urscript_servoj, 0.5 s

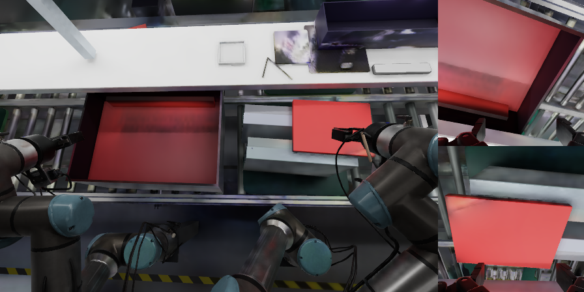R joints 44 -126 109 -95 -71 -42, 379 -370 436, 48 -1 -88, 0 100 -2, 88. L joints 92 -124 109 -105 -83 -13, 349 481 455, 49 15 -86, -30 96 0, 88. Camera 156 -27 1037, 28 7 -96, 2 -100 -7
servoj([0.7764, -2.1914, 1.9109, -1.6627, -1.2329, -0.7361]) # right
rq_move(0) # right
servoj([1.6115, -2.1708, 1.9084, -1.8292, -1.4417, -0.2247]) # left
rq_move(0) # left

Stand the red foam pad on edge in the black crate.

servoj([2.0807, -2.1177, 1.8744, -1.8585, -1.4701, -0.1765]) # left
